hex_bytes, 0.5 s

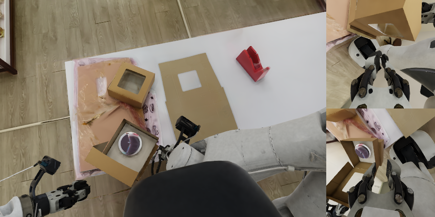R 12 753 77, -22 95 24, 83 31 -47, 29. L -234 709 -37, 71 64 28, 70 -69 -18, 0. Camera 999, 0 95 30, 100 0 0

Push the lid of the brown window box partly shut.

A697F782E9978C2843B4EA109688EC800800800FFF
